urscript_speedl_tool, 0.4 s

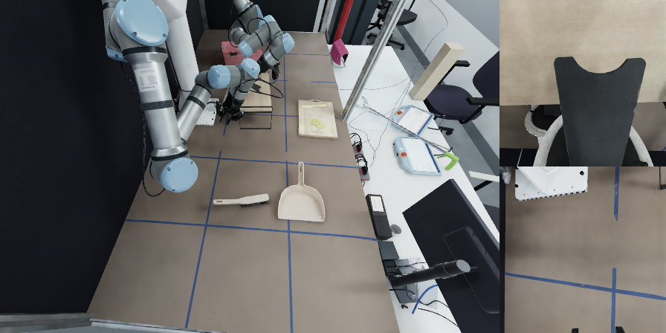R -129 738 771, -43 90 1, 90 43 -3, 36. L -25 746 1107, -69 72 3, -4 0 -100, 41. Camera 1014, -1 83 56, 100 1 0

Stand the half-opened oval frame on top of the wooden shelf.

speedl(in_tool([0.000, 0.000, 0.000, 0.00, 0.00, 0.00]), a=5) # right
rq_move(149) # right
speedl(in_tool([0.066, -0.001, -0.033, 0.00, -0.37, 0.00]), a=5) # left
rq_move(251) # left
